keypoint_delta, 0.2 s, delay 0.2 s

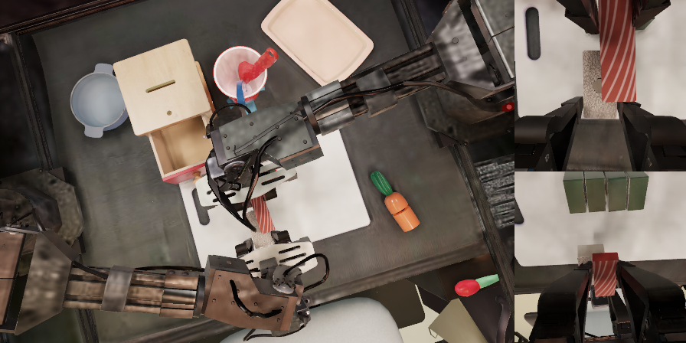R -18 581 15, 11 97 -23, 95 -3 32, 24. L -9 628 -60, -11 96 25, 96 3 28, 34. Camera 702, -3 99 11, 100 3 0

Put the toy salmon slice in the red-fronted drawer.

R482477496495505541450509525 L402475486474500488539503508
